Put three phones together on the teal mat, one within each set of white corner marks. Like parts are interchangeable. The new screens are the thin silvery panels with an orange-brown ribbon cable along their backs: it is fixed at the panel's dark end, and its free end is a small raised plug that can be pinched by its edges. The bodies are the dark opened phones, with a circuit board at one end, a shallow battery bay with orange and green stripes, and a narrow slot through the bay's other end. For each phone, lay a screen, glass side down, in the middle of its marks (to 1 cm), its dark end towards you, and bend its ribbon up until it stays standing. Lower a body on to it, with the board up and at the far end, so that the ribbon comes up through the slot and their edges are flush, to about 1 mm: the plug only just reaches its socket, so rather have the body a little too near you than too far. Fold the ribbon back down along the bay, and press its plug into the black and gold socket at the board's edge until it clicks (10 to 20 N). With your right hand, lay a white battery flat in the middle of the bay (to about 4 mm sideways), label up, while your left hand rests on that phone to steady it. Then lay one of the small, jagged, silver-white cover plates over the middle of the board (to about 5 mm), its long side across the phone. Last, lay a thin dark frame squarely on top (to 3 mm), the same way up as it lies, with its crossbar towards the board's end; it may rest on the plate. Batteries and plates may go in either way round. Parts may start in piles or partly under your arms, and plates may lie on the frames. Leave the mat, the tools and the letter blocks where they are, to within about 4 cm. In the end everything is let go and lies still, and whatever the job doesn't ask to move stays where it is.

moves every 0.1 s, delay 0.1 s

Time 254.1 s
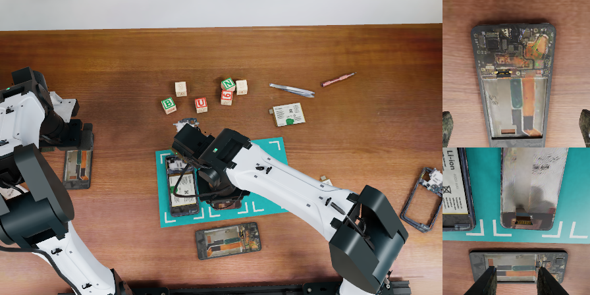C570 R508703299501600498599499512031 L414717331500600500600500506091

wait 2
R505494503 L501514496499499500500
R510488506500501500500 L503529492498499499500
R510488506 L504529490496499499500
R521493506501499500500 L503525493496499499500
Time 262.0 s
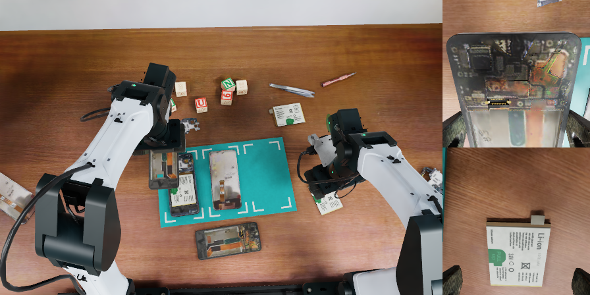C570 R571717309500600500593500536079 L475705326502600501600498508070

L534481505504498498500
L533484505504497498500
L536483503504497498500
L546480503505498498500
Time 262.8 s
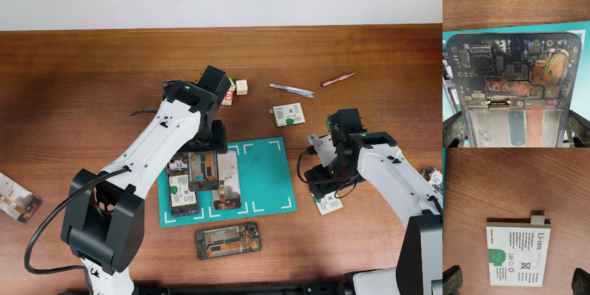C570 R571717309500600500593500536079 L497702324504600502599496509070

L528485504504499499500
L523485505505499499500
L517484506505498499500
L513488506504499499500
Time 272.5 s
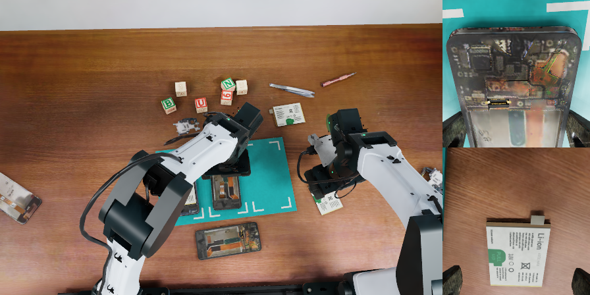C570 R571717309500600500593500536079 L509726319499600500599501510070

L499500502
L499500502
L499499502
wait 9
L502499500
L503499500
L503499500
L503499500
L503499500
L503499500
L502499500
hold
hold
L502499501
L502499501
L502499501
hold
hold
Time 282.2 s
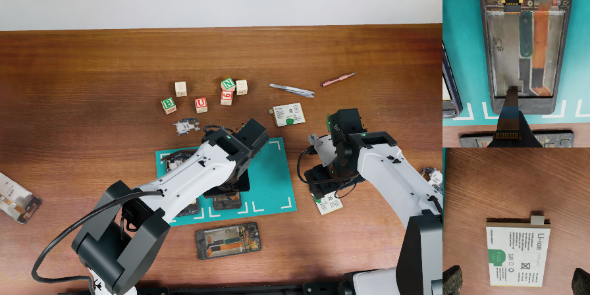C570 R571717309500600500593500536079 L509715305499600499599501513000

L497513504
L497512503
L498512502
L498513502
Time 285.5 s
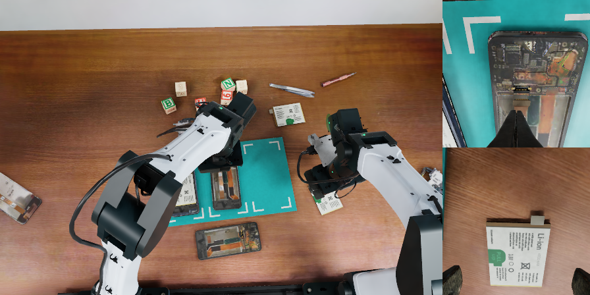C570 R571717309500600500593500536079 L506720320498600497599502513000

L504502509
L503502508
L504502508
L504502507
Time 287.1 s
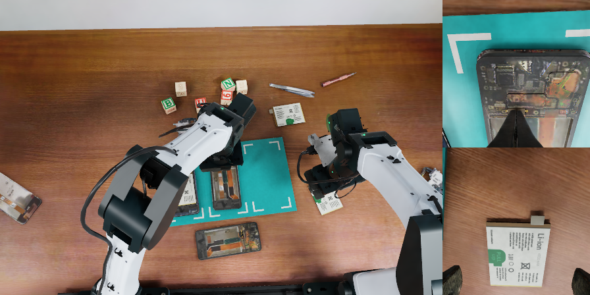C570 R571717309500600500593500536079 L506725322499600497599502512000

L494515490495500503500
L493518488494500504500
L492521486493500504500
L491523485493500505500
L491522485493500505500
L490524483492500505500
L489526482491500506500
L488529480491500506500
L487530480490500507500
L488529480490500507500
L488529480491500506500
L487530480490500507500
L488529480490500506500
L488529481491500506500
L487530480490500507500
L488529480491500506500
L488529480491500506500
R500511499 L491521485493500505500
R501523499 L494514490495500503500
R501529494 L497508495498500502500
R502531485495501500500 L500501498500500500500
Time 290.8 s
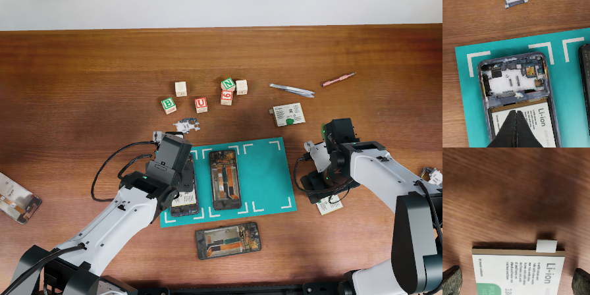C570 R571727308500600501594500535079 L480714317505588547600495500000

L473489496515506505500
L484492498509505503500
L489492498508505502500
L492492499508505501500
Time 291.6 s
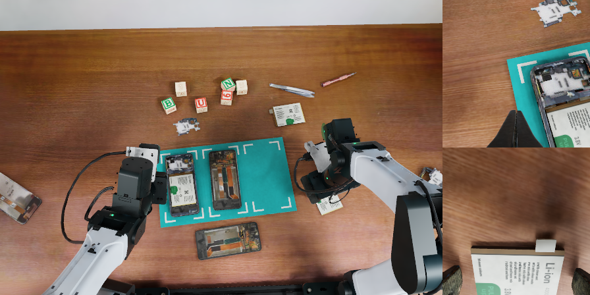C570 R572727308500600501594500535079 L466711316504574567600501493000

L496492499507504499500
L497492499506504499500
L500493500504503499500
L502494500503503499500
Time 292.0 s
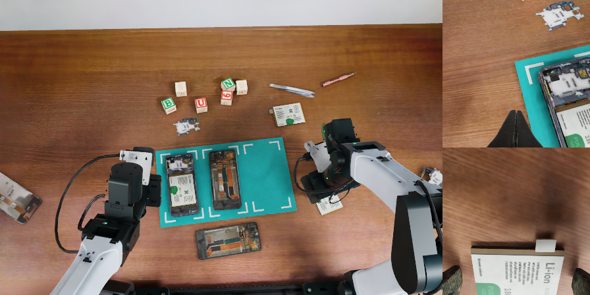C570 R572727308500600501594500535079 L463710315505571570600501492000

L503494501503502499500
L503494501503502499500
L503493501503501499500
L502494501
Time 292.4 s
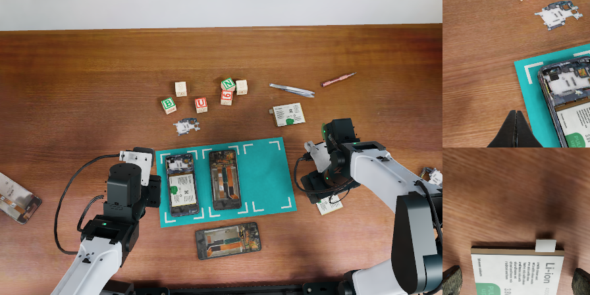C570 R572727308500600501594500535079 L463710315506571571600501491000

L502495501
L502498500
hold
hold
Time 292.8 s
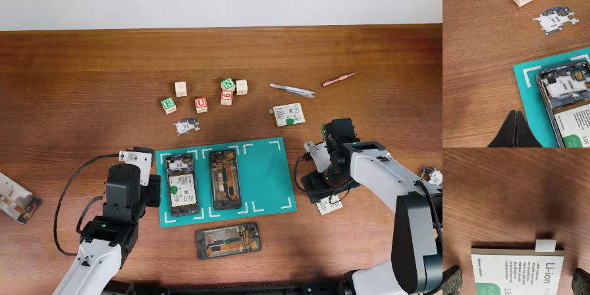C570 R572727308500600501594500535080 L464709315507569572600500490000

hold
hold
R500500500500500500473
R500500500500500500473
R500500500500500500487
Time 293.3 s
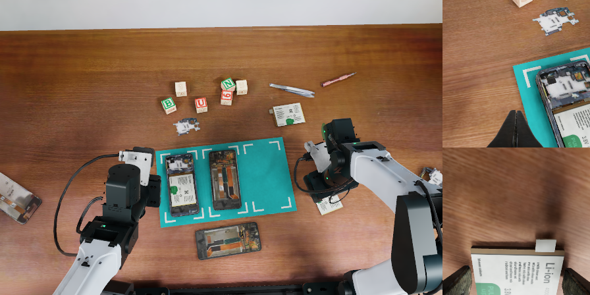C570 R572727308500600501594500535063 L464709315507569572600500490000

R500500500500500500494
R500500500500500500494
R500500500500500500494
R500500500500500500504
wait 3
R499491507503500500500 L514501494500506500500
R499481514507500501500 L527503487500512500500
R498473521510500501500 L537504483500516500500
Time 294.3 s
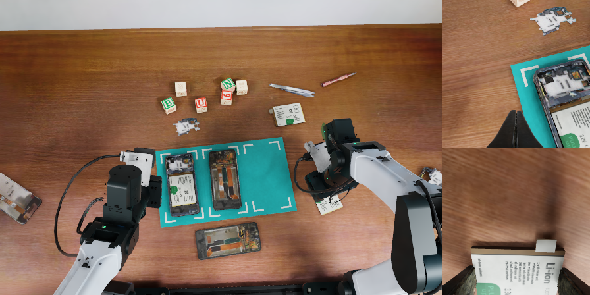C570 R572727308500600500594500535059 L466709315509569572599500487000

R490464520509500501500 L539506481499517500500
R483458517507500501500 L540506480499518500500
R478458513506500501500 L539506480499517500500
R467472513505502501500 L538508480499517501500
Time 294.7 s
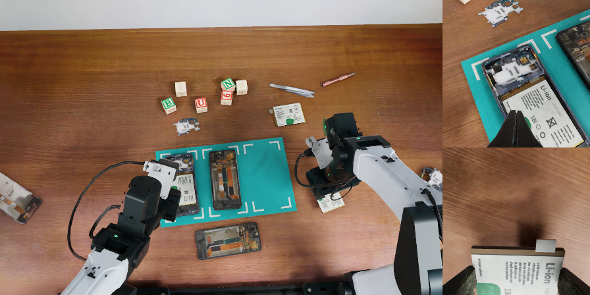C570 R571721309500600500594500534059 L477711309521569569596500471000

R459485513503504500500 L537511479498517501500
R456494510500506500500 L535514479497516502500
R455497510500509500500 L536512480498516502500
R455494512502510500500 L538506482499516501500
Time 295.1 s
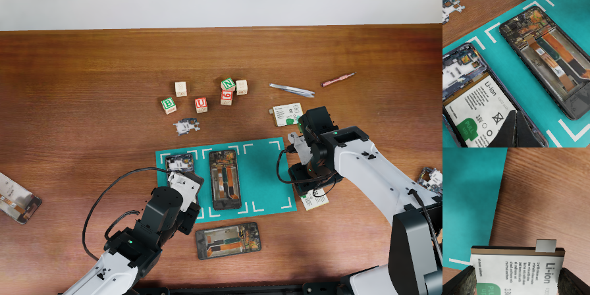C570 R558717309501600498594500533060 L492713302536569563587500450000

R454490514504510501500 L536503483500515500500
R453490515504510501500 L531506490501512500500
R452491514504509501500 L527510496502509499500
R453492514504509501500 L522516497501507500500
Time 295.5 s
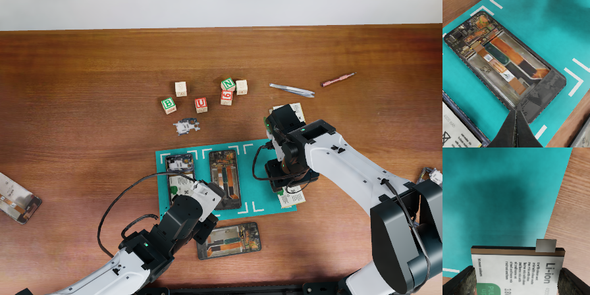C570 R547717310501600498596500527060 L502714298546568557579499438000

R452491513504509501500 L515520499500505501500
R452491513504509501500 L509524502499503501500
R452491513504508502500 L506524504499501502500
R453492513504508501500 L503519500498501502500
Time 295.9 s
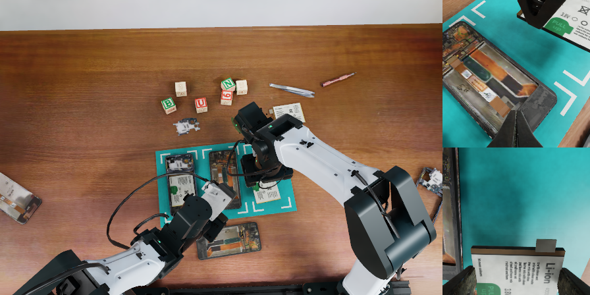C570 R533716313501600498598499520060 L509718299551564557575499434000

R456492512503508501500 L500512498498501502500
R460493510503507501500 L500505498
R466493509503505502500 L500504499
R474493507504504502500 L500504499
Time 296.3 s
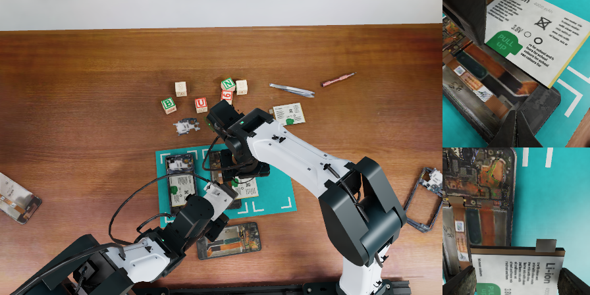C570 R519716315501600498599499513060 L509722300551565557575499434000

R479497506504503502500 L500504498
R481500505503502501500 L500503499
R482502505
R482501506503500501500
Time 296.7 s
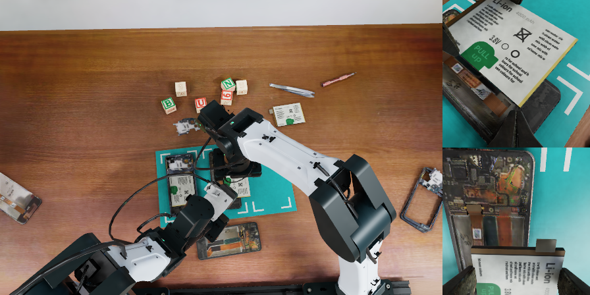C570 R516717315501600498600499509060 L509723300550566556575499434000

R483500506503500502500
R482499507504500502500
R481500507504500502500
R482498506504499502500
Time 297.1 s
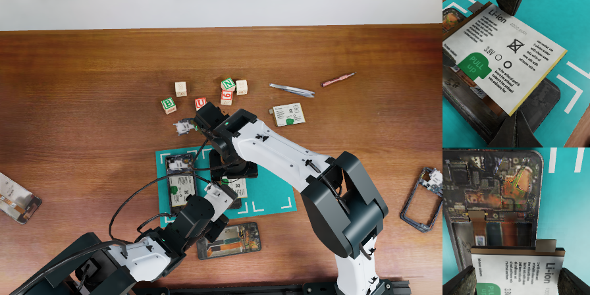C570 R514719315503600496600498508060 L509723299550566556575499434000

R483497505504499503500
R484495505504499503500 L501498501
R486495505504499503500 L501498501
R487495504503499502500 L501498501
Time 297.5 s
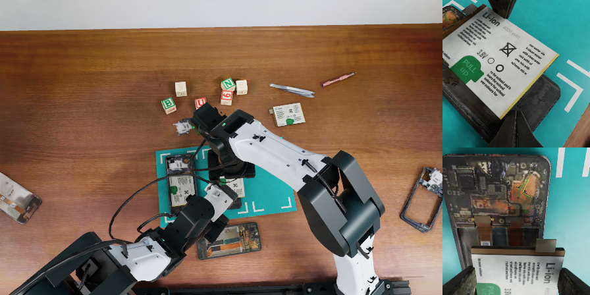C570 R513720316502600497600498507060 L509723299550566555575499433000

R487495504503498502500 L500498501
R489496504503498502500 L501498501
R494497503 L501498501
R498498502 L500498501
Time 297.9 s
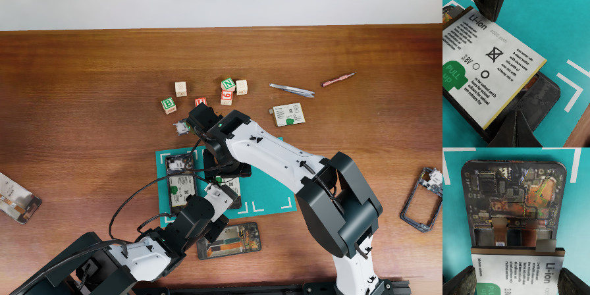C570 R510719316501600499600499508060 L509723299550566555575499433000

R499499502 L501498501
L501498501
L500498501
L501498501
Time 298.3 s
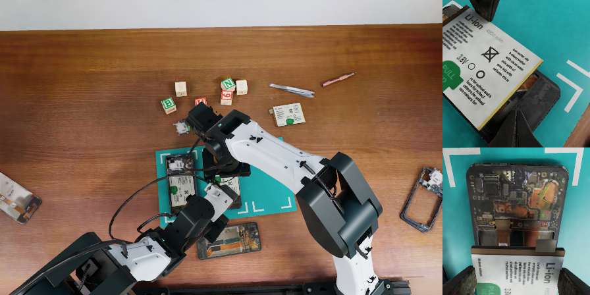C570 R510719317500600500600500508060 L509723299550566555575499433000

hold
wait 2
L499503498499500501500
L497505496497500502500
R500505499 L496506495497500503500
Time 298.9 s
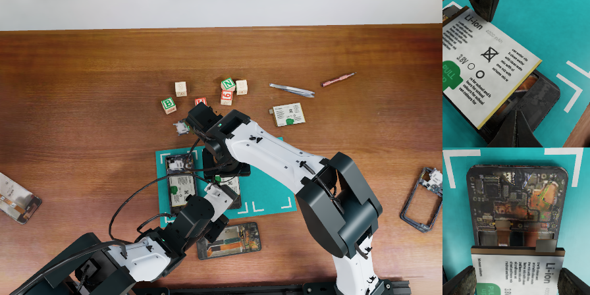C570 R510719317500600500600500508060 L509723299550567555575499433000

R499509499 L498504497
R501512497 L498504498
R503514494 L498505497498500502500
R505514493498500499500 L498506496498500502500
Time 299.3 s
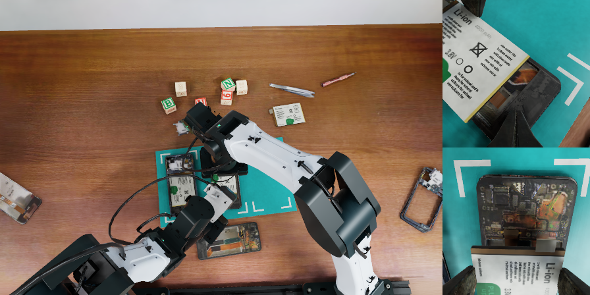C570 R508720318498600503600502509060 L508724298549568554575499433000

R507516491 L498505497
R509517490497501497500 L498505497
R509515490497501497500 L498505497
R508512491497501497500 L498505497
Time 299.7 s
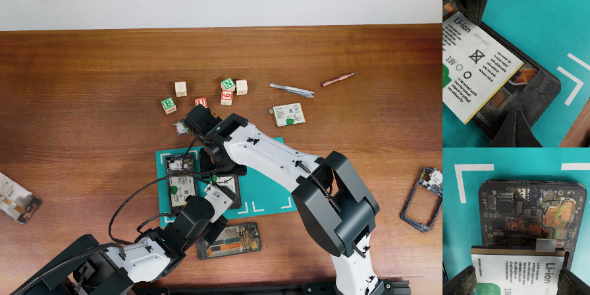C570 R507722319497600504600503509060 L508724298549568554575499433000

R509510491497501497500 L498505497
R509510491497501497500 L498505497
R509509491497501497500 L498505497
R508509491497501497500 L498505497
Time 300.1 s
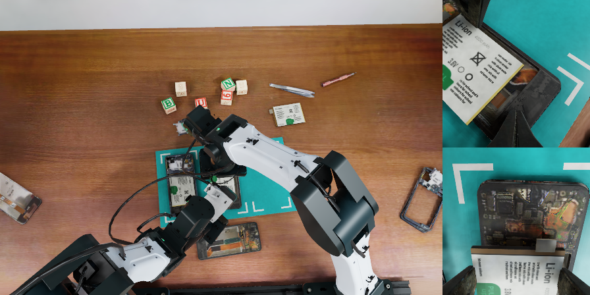C570 R508723318497600504600502509060 L508724298549568554575499433000

R506507493497501498500 L498504497
R504504495 L498504497
R503503496 L498504497
R502502497 L498504497
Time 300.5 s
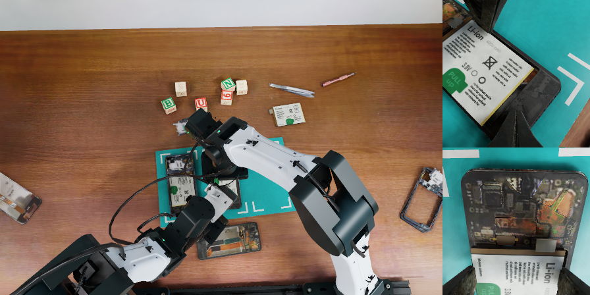C570 R509724317499600502600501508060 L508724298549569554575499433000

R502502498 L498504497
R502502498 L498504497
R502502498 L499504497
R502502498 L498504497
R501502498 L498504498
R495487505502500503500 L498504498
R489473512506500506500 L498504498
R491479510505500505500 L498504498
R493484508504500504500 L498504498
R494488506503500503500 L498504498
R496491504502500502500 L498504498
R497493503 L498504498
R498495502501500501500 L498504498
R499498501 L498504498
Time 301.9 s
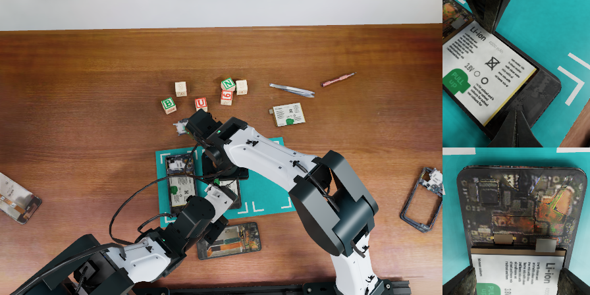C570 R509725317499600502600500508060 L508724298548569554575500434000

R499500500500499500500 L498504498
R500501500 L498504498
L498504498
R499499501 L498504498
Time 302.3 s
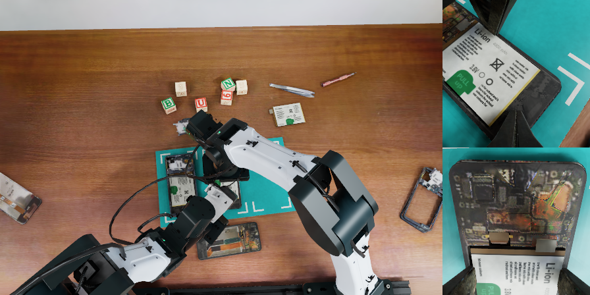C570 R510725316500600501600500508060 L508724298548569554575500434000

L498504498
R499499501 L498504498
R499499501 L498504498
L498504498
R499499501 L498504498
L498504498
R499499501 L498504498
L498504498
R499499501 L498504498
R499499501 L498504498
R499499501500500500521 L498504498
R499499501500500500521 L498504498
R498499502501500501512 L498504498
R498498502 L498504498
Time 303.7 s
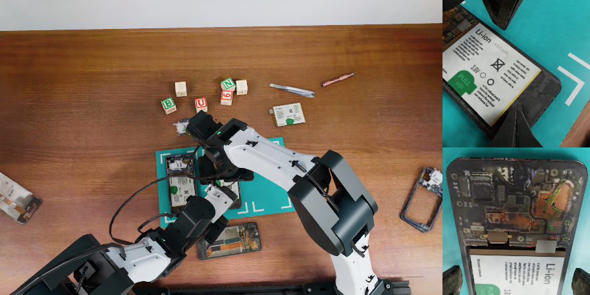C570 R510726316500600501600500509079 L508724298548569554575500434000

R499498501 L498504498
R499498501 L498504498
R499498501 L498504498
R499498501 L498504498
R499498501 L498504498
R499498501 L498504498
R499498501 L498504498
R499498501 L498504498
R499498501 L498504498
R499498500 L498504498
L498504498
L498504498
L498504498
L498504498
L498504498
L498504498
L498504498
L498504498
L498504498
L498504498
L498504498
L498504498
L498504498
L498504498
L498504498
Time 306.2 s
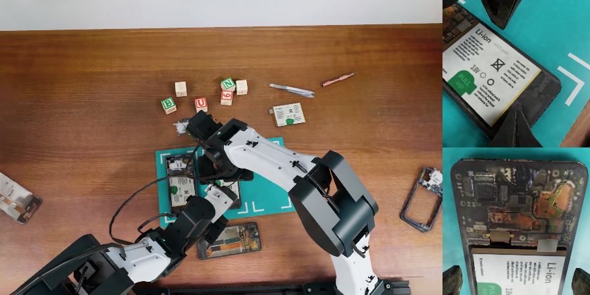C570 R510725316500600501600500509079 L508724298548569554575500434000

L498504498
R496487506502501502500 L501498501501500499500
R492473511505501505500 L505492505503500497500
R490467514506501506500 L506489506504500496500
R505470510503503503500 L508476506506500494514
R522479504500505500500 L509463506508500492505
R536487498497507497500 L510449508510500490500
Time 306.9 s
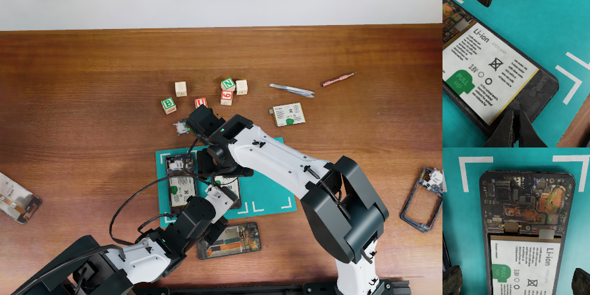C570 R509717317496600505600503509079 L508723298549569554574500433005

R535494499496507497500 L511451511510500489500
R538499499496507497500 L496465509505496492507
R539502499497507498500 L481478506500492495507
R544501499498508499500 L470483504497489496505
